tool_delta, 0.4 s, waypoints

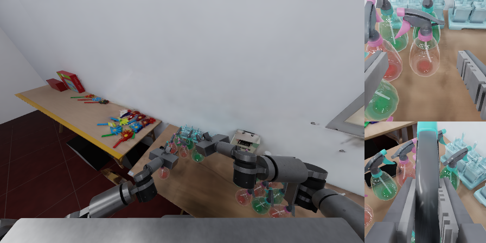R 103 510 424, -39 57 72, 88 0 48, 12. L -58 630 433, 38 52 77, 90 -1 -44, 47. Base. Camera 895, 0 66 75, 100 0 0

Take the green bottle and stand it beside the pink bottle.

R500500500500500500488 L586629464455518525499 B500500500
